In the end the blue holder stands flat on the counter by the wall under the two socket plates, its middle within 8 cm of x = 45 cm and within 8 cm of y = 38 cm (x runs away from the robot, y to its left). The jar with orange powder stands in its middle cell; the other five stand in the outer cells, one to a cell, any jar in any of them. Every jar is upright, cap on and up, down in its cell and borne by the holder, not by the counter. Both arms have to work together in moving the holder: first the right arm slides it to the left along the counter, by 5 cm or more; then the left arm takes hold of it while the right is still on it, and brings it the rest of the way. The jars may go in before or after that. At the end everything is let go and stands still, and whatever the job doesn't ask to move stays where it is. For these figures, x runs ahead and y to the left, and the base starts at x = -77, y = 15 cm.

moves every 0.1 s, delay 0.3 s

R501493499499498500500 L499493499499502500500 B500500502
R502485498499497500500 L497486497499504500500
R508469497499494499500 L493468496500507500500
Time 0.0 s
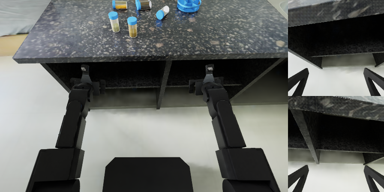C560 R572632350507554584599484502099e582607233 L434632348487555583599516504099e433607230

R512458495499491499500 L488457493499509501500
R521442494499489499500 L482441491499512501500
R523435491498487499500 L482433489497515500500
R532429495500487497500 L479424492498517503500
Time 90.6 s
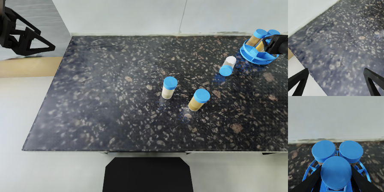C560 R641594379505538592600500494047e636542265 L426565337547575547571499429099e378557246

R498501500
R498502500
R498502500
R498502500
R498502500
R498501500
R498501500500500500514
R498501500500500500511
R498501500500499500509
hold
R503498499
R503498499
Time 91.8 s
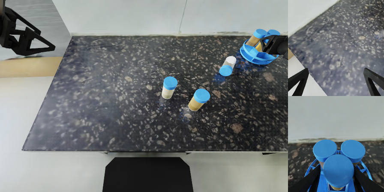C560 R639594379504538592600501495056e636543265 L426565337547575547571499429099e378557246

R504498499
R503498499
R503494496
R503489494
R504478487500501500500
R507467482499501500500
R524466485490503501500
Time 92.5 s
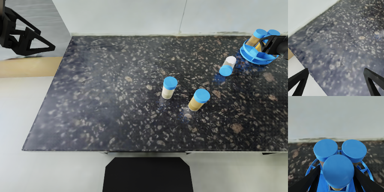C560 R638595379504539592600501495056e637542264 L426565337547575547571499429099e378557246

R537470494481505502500
R545481505481507501500
R554501505480510501500
R540523502483508501500
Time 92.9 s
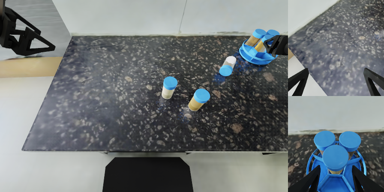C560 R642590373504558582600501494056e638537262 L426565337548575547571499429099e378557246

R524527502491506501500
R516519498496504500500
R513514497499503499500
R509508497
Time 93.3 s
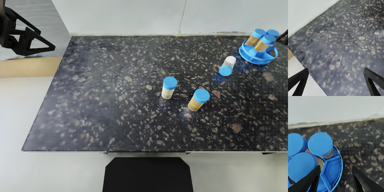C560 R654596375508574567599501487056e635535270 L426565337547575547571499429099e378557246

R505507498
R503507498
R503506498
R503502499
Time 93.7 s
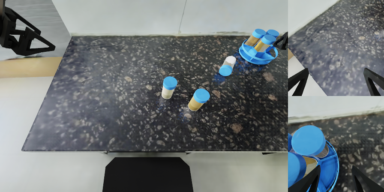C560 R657599375510574566599500485056e633536273 L426565337547575547571499429099e378557246

R504500498
R503499498
R503499498
R503499498
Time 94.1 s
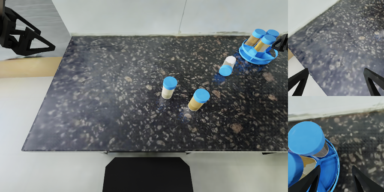C560 R656601375510575566599500485056e632537274 L426565337547575547571499429099e378557246

R503498499
R503498499
R503498498
R503498499
R503498499
R504498499
R503498499
R503498499
R503498499
R503498499
R503498499
R503498499
R503498499
R503498499
R503498499
R503498499
R503498499
R503498499
R503498499
R503498499
R502499499
R503498499
R502498499
R502501499500501500471
R500504499500501501471
R501510499500502500485
R501516500
R499518502
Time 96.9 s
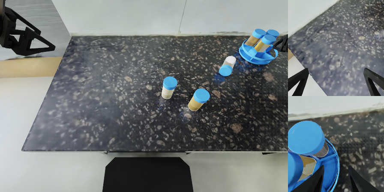C560 R657602375510575566599500485026e632538274 L426565337547575547571499429099e378557246

R498518503
R501513501
R502511499
R502508499
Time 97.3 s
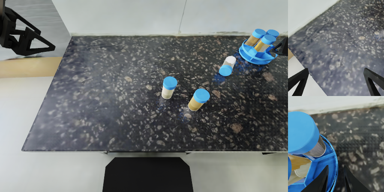C560 R657607376511574566599500483027e630540276 L426565337547575547571499429099e378557246

R499508500
R498506501
R497506500
R497506500
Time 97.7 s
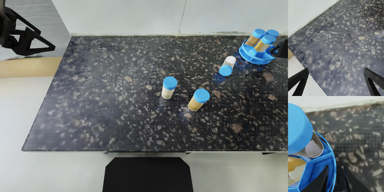C560 R658609376512574567598500482027e628541278 L426565337547575547571499429099e378557246

R496506500
R496506499
R496506499
R495506499
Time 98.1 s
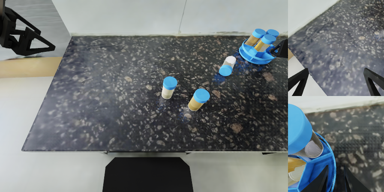C560 R659609376512574567598500482027e628541278 L426565337547575547571499429099e378557246

R496506499
R496506499
R496506500
R496506500
R496506499
R496506499
R495506499
R496506499499499500473 L500500500500500500460
R496506499499499500473 L500500500500499500460
R497507498498500500487 L500500500500500500460
R497507498498500501495 L500500500501500500466
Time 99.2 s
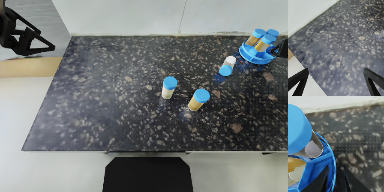C560 R658608376512573567598500483013e628541278 L426565337547575547571499429085e378557246

R496507498498499501495 L500500500500500500482
R497507498498500500495 L500501500500500501495
R497506499
R496507499
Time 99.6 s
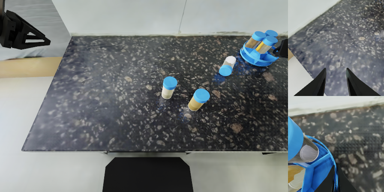C560 R658608376512573567598500483005e628541278 L426565337548574547571499430029e378557246

R496507499
R496507499
R496507498
R493507500
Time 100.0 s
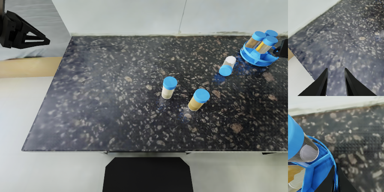C560 R659609376512573567598500482005e628541278 L426565337547574547571500430029e377557246

R490507501
R484507503 Le492483497
R480507504 Le490478496
R473507507 L497500497
R468507508499497502495 L500495500
R464507510499497502495 L502495500
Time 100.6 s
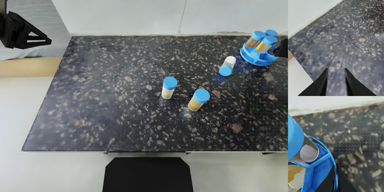C560 R658608377515574566598499479005e628541278 L425567337547575547571499430029e376555246

R461507512499497502495 L502495500e495487499
R459507513499497502495 L502495500e494485499
R459507512499497502495 L498497498
R460507512499496502495 L501496500
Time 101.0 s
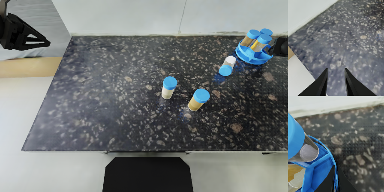C560 R652609379516574565598498478005e627542279 L426566337548574548571499430029e375551245

R460507512499496502495 L502497500
R462508511499498502495 L502496500
R460507511499497502495 L502496500e497491500
R458508511499496502495 L502496500e497490500
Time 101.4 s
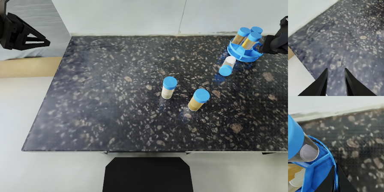C560 R643609383516574566597499477005e625543281 L425566337546575547572500430029e374549245

R459508511499497502495 L499496499
R460508510499497501495 L500496500
R500500500500500500495 L500500500 B500500500
R500500500500500500495
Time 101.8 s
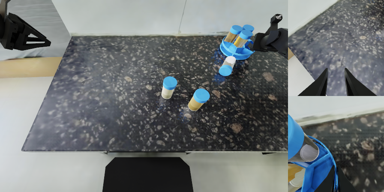C560 R634609387515574566598500478005e623544283 L425566337546575547572500430029e373547245

R515501494499504499495
R509500496
R507500497
R507500497
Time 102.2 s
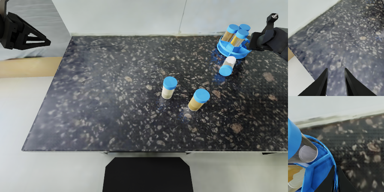C560 R633609387517573566597498476005e622544284 L425566337547574548571500430029e373547245

R507500497
R507500497
R507500497
R507500497
R507500497
R506500497
R504500498
hold
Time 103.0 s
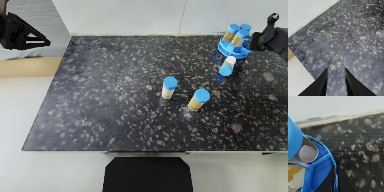C560 R634609387517573566597499476005e622544284 L425566337547574548571500430029e373547244

hold
hold
R496500501
R493500501
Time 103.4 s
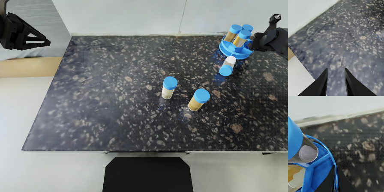C560 R635609386518574565597498476005e623544283 L425566337547574548571500430029e373547244

R486500502
R480501503
R472501505500499501495
R465501507
R460501509501497501495
R453501511501496502495
